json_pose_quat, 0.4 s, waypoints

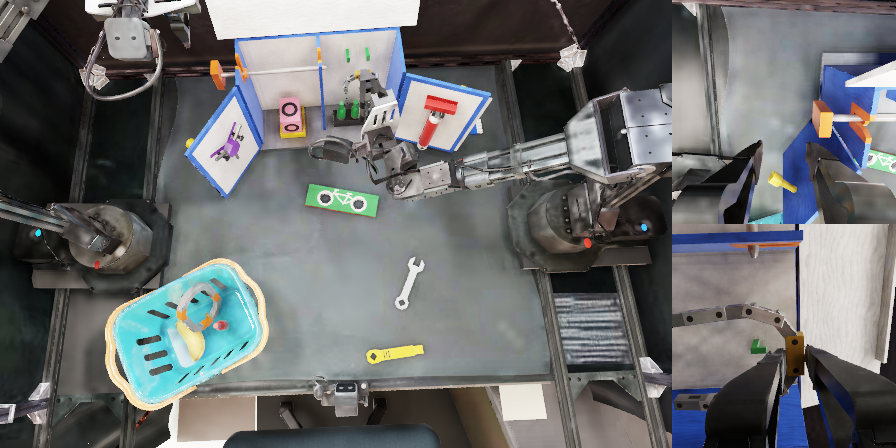R 235 -52 232, 96 28 0, 0 1 100, 12. L 275 264 293, 0 -1 -100, 4 -100 1, 32. Camera -182 14 814, 25 -1 -97, -5 -100 -1
{"right": {"position": [0.235, -0.052, 0.232], "rotation": [0.428, 0.422, 0.567, 0.564], "gripper": 0.012}, "left": {"position": [0.275, 0.264, 0.293], "rotation": [0.003, 1.000, 0.021, 0.001], "gripper": 0.032}}

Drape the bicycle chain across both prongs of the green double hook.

{"right": {"position": [0.259, -0.050, 0.232], "rotation": [0.425, 0.423, 0.566, 0.565], "gripper": 0.000}, "left": {"position": [0.275, 0.265, 0.293], "rotation": [0.003, 1.000, 0.021, 0.000], "gripper": 0.033}}
